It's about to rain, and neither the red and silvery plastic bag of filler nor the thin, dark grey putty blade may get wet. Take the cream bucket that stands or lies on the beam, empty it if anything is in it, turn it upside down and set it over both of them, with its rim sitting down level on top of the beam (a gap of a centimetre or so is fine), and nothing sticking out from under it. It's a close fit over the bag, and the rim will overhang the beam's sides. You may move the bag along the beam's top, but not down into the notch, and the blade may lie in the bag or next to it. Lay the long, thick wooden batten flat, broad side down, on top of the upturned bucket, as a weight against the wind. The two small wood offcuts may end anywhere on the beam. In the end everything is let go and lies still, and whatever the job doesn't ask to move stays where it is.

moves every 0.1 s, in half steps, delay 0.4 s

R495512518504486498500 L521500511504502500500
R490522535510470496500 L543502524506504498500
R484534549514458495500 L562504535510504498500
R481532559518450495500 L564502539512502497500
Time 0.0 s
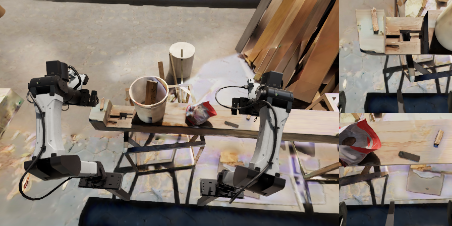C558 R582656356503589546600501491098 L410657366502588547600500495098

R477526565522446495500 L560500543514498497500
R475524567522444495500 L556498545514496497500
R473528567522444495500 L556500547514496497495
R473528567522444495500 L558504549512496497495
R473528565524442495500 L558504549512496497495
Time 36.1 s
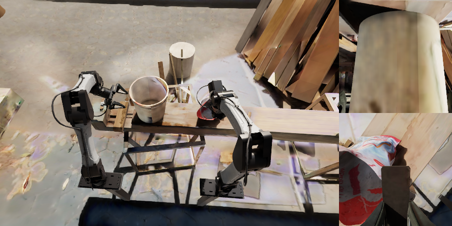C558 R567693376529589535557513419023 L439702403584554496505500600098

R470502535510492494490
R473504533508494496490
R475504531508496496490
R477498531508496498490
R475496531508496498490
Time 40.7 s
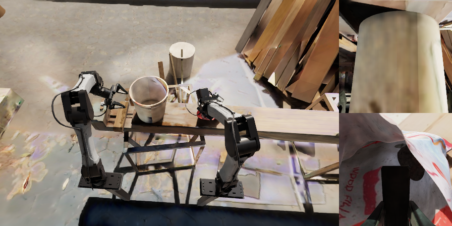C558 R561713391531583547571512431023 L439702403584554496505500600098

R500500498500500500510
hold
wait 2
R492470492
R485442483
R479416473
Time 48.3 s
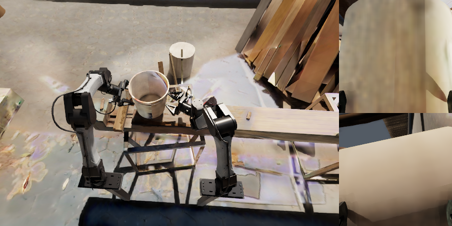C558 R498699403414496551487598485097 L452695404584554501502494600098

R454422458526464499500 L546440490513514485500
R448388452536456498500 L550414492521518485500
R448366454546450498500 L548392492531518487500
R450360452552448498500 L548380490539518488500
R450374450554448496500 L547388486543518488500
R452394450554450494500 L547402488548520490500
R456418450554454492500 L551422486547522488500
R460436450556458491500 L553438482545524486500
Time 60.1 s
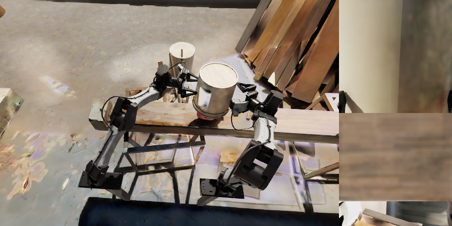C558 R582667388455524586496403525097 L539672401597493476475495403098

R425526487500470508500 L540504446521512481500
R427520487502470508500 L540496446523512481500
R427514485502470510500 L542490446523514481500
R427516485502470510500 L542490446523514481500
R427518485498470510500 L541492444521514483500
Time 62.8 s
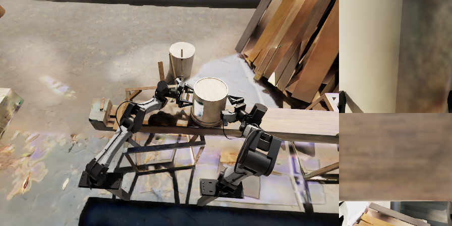C558 R580693390460528588491404526097 L539700405595490471470494405098

R452514458503466524500 L576470408526516493500
R450516462505466526500 L572472411524516495500
R448520466503466524500 L570486415522514495500
R448522468503468522500 L568496419518514495500
R447520472503468518500 L567502423516514495500
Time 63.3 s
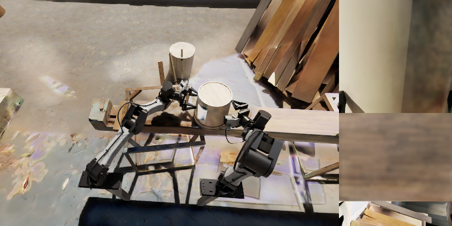C558 R586697384463526589494404526097 L544703400594493468467496406098

R445522475499470518500 L565508425514512495500
R445522477497472516500 L563512425512512495500
R445524477495474518500 L563518425512512495500
R445526477493474518500 L563524427510512498500
R447528476493476518500 L563528427510512498500
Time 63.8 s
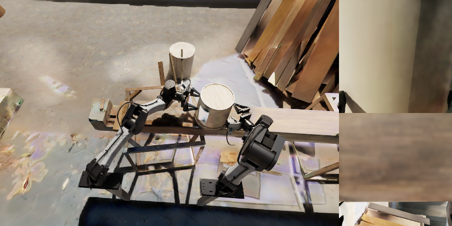C558 R587700383460520589498402521097 L546703399594496467467500406098

R447528476491476518500 L563534427508512498500
R445526477491476518500 L561532427508512498500
R445524477489476519500 L561532427508514498500
R445522477489476519500 L561532427508514498500
R445520477487476519500 L561532427508514498500
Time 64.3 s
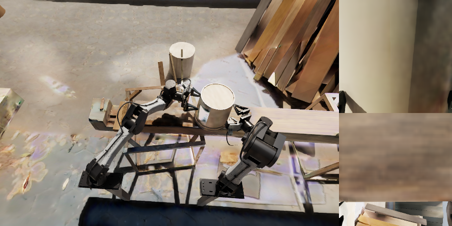C558 R588701382459518589497402518097 L546703399595497467467502405098

R443520477487474519500 L561532427506512498500
R443520477487474519500 L561532427506512498500
R443520477487476519500 L561532427506512498500
R445520477487476519500 L561532427506512498500
R471512487492488510500 L545524444504510498500
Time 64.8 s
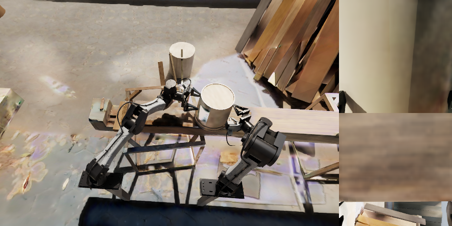C558 R588702382459517590497402517097 L546703399594497467467502405098

R500506498498500500500 L530516463504506498500
R513500475494508504500 L517508479502504500500
R526496451492514508500 L502500498500500500500
R529488441491516514500 L474500505
R532476446489514519500 L447496514
R524470457489508523500 L423488526504498498500
R510480463487504525500 L431472531510496494500
R509474472483500531500 L421464534514482493500
R511462479482498537500 L417462526514474495500
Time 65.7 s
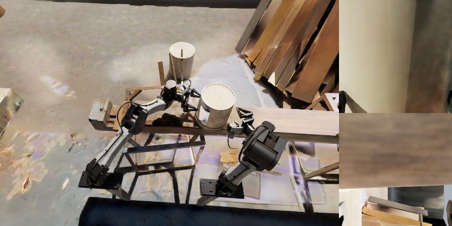C558 R592701377466518592500402519097 L545705398594498466466498406098

R515452483482498539500 L421466516514470497500
R517442481480498545500 L423468520518460499500
R515440477474498551500 L419478522518452501500
R505454478478496545500 L439482525518458501500
R505450474476496549500 L439484531520456501500
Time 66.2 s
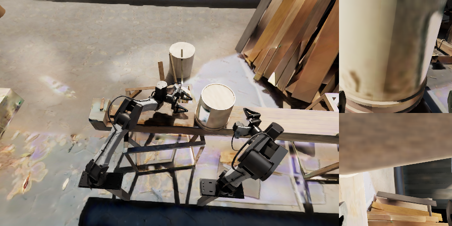C558 R598695373469521593511404525097 L530708398595502469469487406098

R501450472474496553500 L433488531518450505500
R499454474480496547500 L441490527516458503500
R501450474480496547500 L435484531518454505496
R501454472477496555500 L428484535520450507500
R501458476480496547500 L437486529518458505500
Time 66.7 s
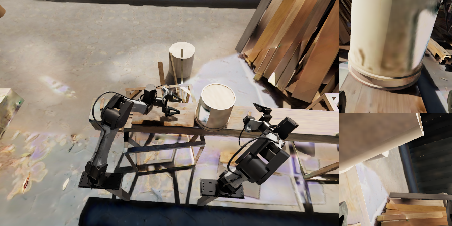C558 R605685373467524591528410534097 L516709395599508488490482402098

R503450474480498549500 L431484533518456507500
R499448472478496555500 L425488533516452509500
R497454474482498549500 L435490529514458507500
R487468477488496539500 L429488531516456509500
R471484475493496530500 L423488534515452511500
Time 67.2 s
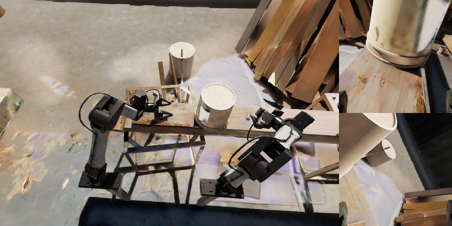C558 R611675372464527589545421542097 L504711393598517509513479403095

R475486481497496524500 L431490529514458509500
R481482485501498518500 L425488531515454511495
R483482487503498516500 L417494532513452513495
R485480487503498516500 L429494527511458512500
R485482489503498514500 L421492530511454512500
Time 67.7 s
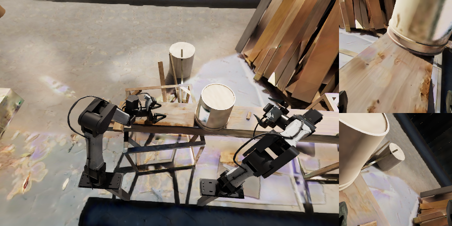C558 R613671370460530587556433549097 L491713390592526529535478409095

R490486490500498510500 L415496528507452514500
R492488494 L425498523507458512500
R496490498 L417498526505454514500
R500494498 L411502524505452514500
L423502522503458512500
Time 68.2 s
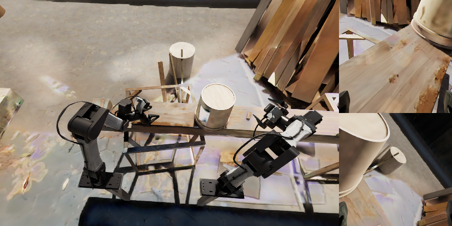C558 R612670369458527586560437549097 L479715389582533547555480419091

L415502522503454514500
L409502520503452516500
L419502518503458514500
L411504518503454516495
L405506516501450518495
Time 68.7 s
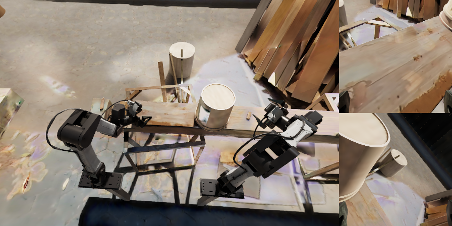C558 R611669369456526586561438550097 L467716388567541562572482433091

L417506514501458516500
L408504512501454516500
L402506512499452518500
L414506510501458516500
L408504510501454516500
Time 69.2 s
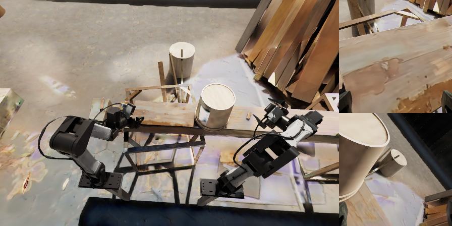C558 R611669369456526586560437550097 L454719386549549573586487451087

L406506508499454516500
L412504506499458516500
L418506510503464514500
L430512511505472512500
L436516511505476512500
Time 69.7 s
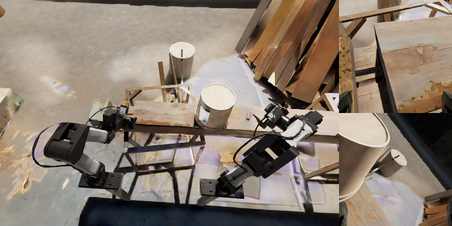C558 R611669369456526586560437550097 L442721385529555578595492470087

L447512516506480510500
L455504518508482510500
L459498520510484510500
L461498520510486510500
L461498520510486510500
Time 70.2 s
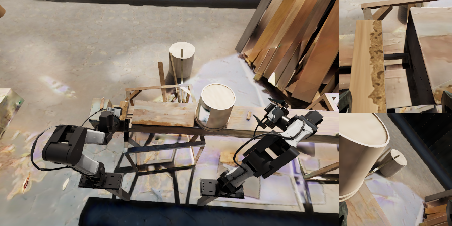C558 R611669369457526586560437549097 L431725383514560579599495485087

L461500520510486510500
L463498518510488510500
L467494520510488510500
L471490519510490510500
L477488519510492508500
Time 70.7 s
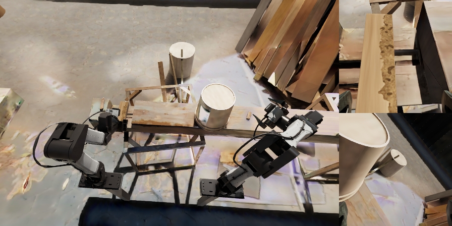C558 R611669369457526586560437549097 L428727383510561578599496490087

L477490519510492508500
L477490519510492508500
L477490519510492508500
L481490517508494508500
L487488513508496506500
L492490510506498504500
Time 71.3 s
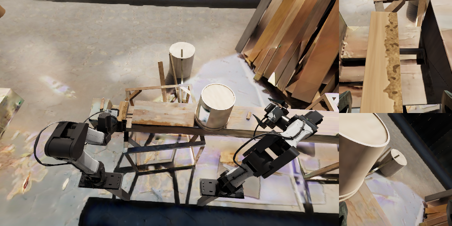C558 R611669369457526586560437550097 L426728383508561579600497492087

L496494506
hold
hold
hold
hold
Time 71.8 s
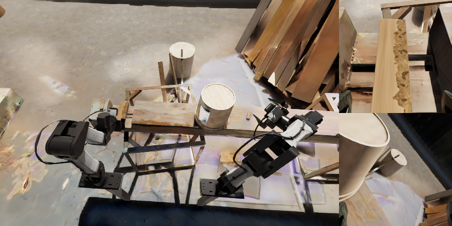C558 R611669369457527586560437550097 L423727385504558581600500495087

L500530506500500500494
L496556510500502500494
L496556510
L497540514506502498500
L501516524514504497500
L503518522512504497500
L505516520510506498500
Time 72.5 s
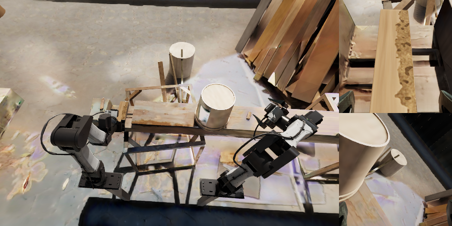C558 R611669369457527586560437550097 L422735385503561579600501495081

L509500522512506497500
L509500520510506498500
L511502516508504498500
L508510510506504498500
L508512508504504496500
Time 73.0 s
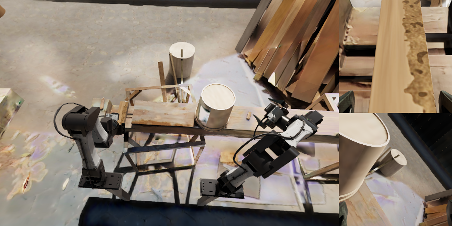C558 R611669369457527586560437550097 L420743386502561579600502496081

L508512506504504496500
L508510508504504496500
L508506508
L508502506
L508498504
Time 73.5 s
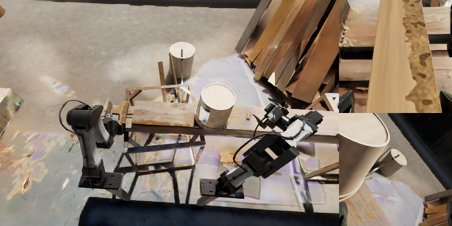C558 R611669369457527586560437550097 L421746388502559581600502496081

L508498502
L508500500
L506502500
L506502498
hold
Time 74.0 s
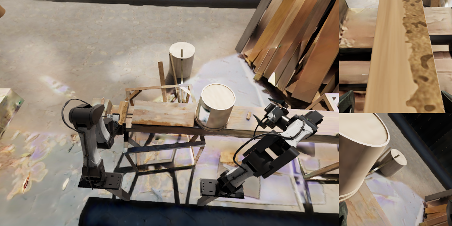C558 R611669369457527586560437550097 L421747389503558582600502495081

hold
hold
L500500500500500500460
L500500500500500500460
L500500500500500500460
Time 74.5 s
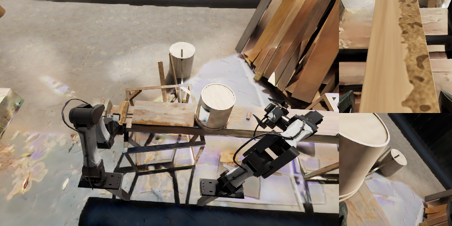C558 R611669369457527586560437550097 L422747389505558582600501494081

L498500500500500502460
L498500500500500502460
L498500500500500502460
L500452498
L502404498
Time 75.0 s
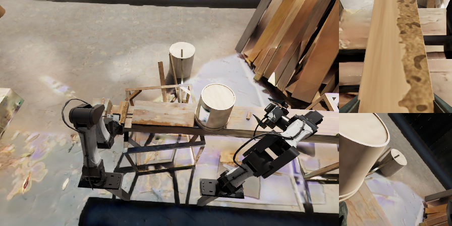C558 R611669369457527586560437550097 L422747389505558582600500493057

L504360496
L504336504
L520352495498504500490
L535376484488508501490
L563394477484516501490
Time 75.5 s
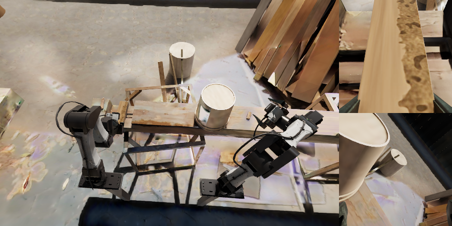C558 R611669369457527586560437550097 L422740388505559581600500493057

L579396474486522503490
L589394476490524502490
L593386480494524500490
L595380484498524500490
L597374486502524500490
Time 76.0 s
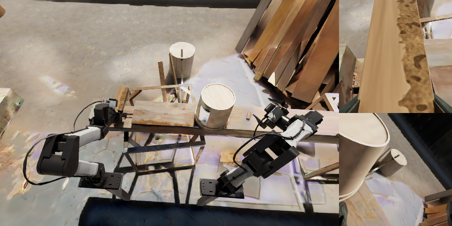C558 R611669369457527586560437550097 L429709389511555583599501487057

L603374483504524498490
L607376483504522498490
L611384485504522498490
L616396487504522498490
L600416487504518498490
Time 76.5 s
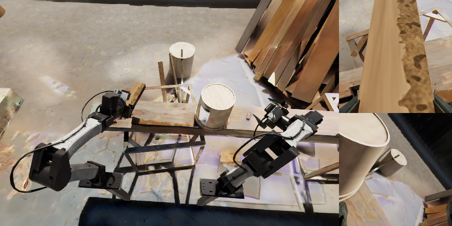C558 R611669369457527586560437550097 L449691386526560575594501466057

L586426488504514498490
L574428493506512496490
L554434498508506496490
L556430497510508494490
L564426495510508494490
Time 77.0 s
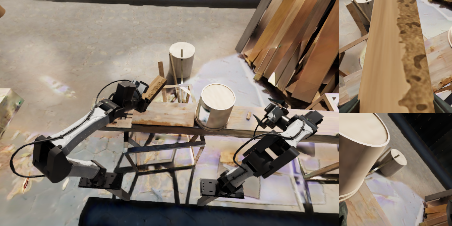C558 R611669369457527586560437550097 L473674382540561568586501448057

L578420496510512492490
L564426497510510492490
L562430495510510492490
L566434493508510492490
L584430492508514492490
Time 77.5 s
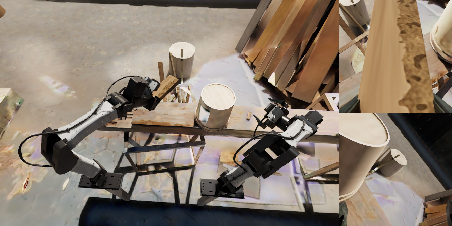C558 R611669369457527586560437550097 L486669381545563563581502441057

L570436493508512490490
L568442491508512490490
L572448489508512492490
L588446488508516490490
L576450489508514490490
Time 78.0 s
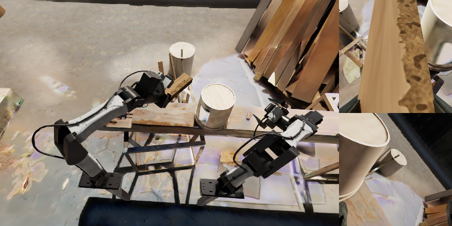C558 R611669369457527586560437550097 L501663380551562559575502433057

L572458489508514490490
L574462489508516490490
L588460488508518490490
L578460488508516490490
L567464485508516490490
